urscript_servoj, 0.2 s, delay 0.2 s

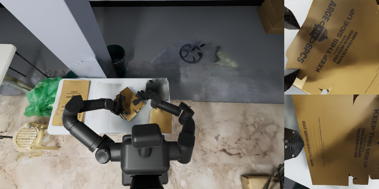R joints -51 -25 72 -98 33 25 61, 488 68 103, 29 37 -88, 69 55 46, 0. L joints 63 131 33 -121 141 29 35, 304 201 89, -1 -11 -99, -32 -94 10, 83. Camera 64 12 1314, 33 0 -94, 0 -100 0
servoj([-0.8874, -0.4405, 1.2534, -1.7112, 0.5705, 0.4400, 1.0729]) # right
rq_move(255) # right
servoj([1.0956, 2.2906, 0.5703, -2.1112, 2.4613, 0.5130, 0.6045]) # left
rq_move(59) # left

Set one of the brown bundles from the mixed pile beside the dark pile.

servoj([-0.8799, -0.4429, 1.2445, -1.7268, 0.5557, 0.4249, 1.0676]) # right
servoj([1.0966, 2.3069, 0.5918, -2.1060, 2.4576, 0.4961, 0.6006]) # left
rq_move(61) # left
